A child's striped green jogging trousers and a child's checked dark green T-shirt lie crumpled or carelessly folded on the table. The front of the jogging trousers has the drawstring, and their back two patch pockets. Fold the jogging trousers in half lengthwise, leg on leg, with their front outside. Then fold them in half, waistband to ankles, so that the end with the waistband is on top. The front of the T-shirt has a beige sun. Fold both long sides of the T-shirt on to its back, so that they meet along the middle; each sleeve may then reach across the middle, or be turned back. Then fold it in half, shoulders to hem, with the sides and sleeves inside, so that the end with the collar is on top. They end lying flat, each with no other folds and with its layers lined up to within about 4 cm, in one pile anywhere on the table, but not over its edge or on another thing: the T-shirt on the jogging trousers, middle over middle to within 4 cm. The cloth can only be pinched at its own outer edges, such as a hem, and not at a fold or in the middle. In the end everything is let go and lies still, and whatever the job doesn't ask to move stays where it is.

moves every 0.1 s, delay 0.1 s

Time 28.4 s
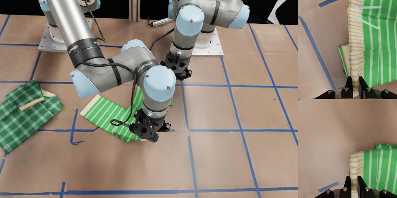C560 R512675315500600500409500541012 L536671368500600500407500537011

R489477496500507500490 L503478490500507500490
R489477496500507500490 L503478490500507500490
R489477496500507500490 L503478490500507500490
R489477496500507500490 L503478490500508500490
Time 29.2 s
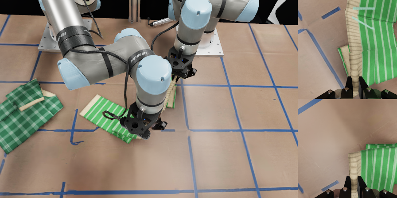C560 R507664313500600500414500551012 L537661363500600500412500548011

R489479495499507500490 L502480489498507500490
R488479495498507500490 L502479488498507500490
R488478495498507500490 L502479488498508500490
R488478495498507500490 L502479488499507500490
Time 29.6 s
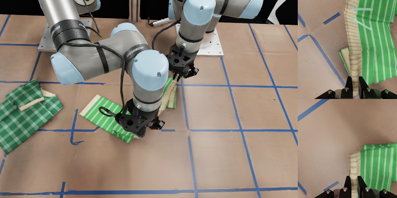C560 R506660312500600499417500555012 L537657361500600499415500552011

R488478495498507500490 L502479487498507499490
R488478494497507500490 L502480487497507499490
R487479494497507499490 L502480486497507499490
R487479494496507499490 L502480486496507499490
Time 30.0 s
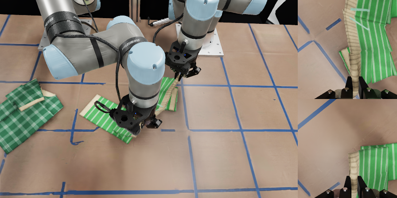C560 R503655311500600497420502560012 L538652358500600497418502557011

R487479494496507499490 L501480486496507499490
R487479494496507500490 L501479486496507499490
R488481494496507500490 L501481487496507500490
R488481494496507500490 L501481487496507499490
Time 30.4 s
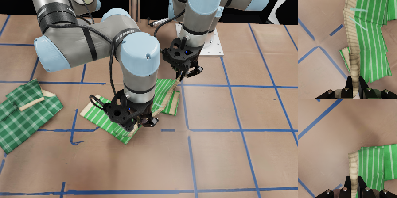C560 R500649310500600494424505565012 L538646354500600493422504562011

R488481494495507500490 L501481486496507499490
R488481494495507499490 L500481486495507499490
R488481494495507499490 L500480485495507499490
R488480493495507499490 L500480485495507499490
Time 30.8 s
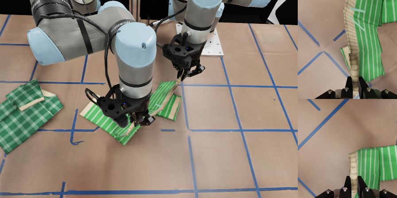C560 R498645309500600490427507568012 L538642351500600490425507566011

R488480493495507499490 L500480484494507499490
R489481494495506499490 L500481485495506499490
R488482494495506499490 L500481485495506499490
R488482494495506499490 L499481484495506499490
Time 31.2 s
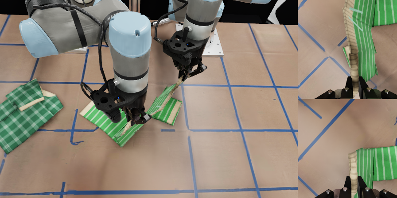C560 R496640307501599486431511572012 L538638348500599486429510570011

R488482493495506499490 L499481484495506498490
R488481493495506499490 L499482483495507498490
R488481493495507499490 L499482483495507498490
R488481493495507499490 L498482483494507498490
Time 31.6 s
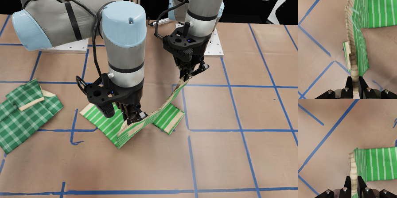C560 R493635306501598481435515575012 L538633344501598481433514573011

R488482493495507499490 L498482484495507499490
R488482493495506499490 L498482483495506498490
R488482493495506499490 L498482483495506498490
R488482493495506499490 L498482483495506498490
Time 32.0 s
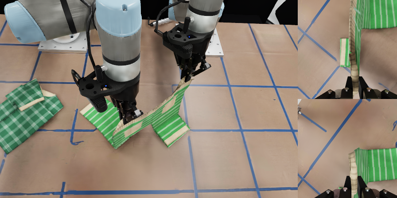C560 R491631304501597477440519578012 L538628340501597477438518576011

R488482493495506498490 L497482483495506498490
R488481493495506498490 L497482483495507498490
R488481493495506498490 L497482482495507498490
R489482493495506498490 L497483483495507498490
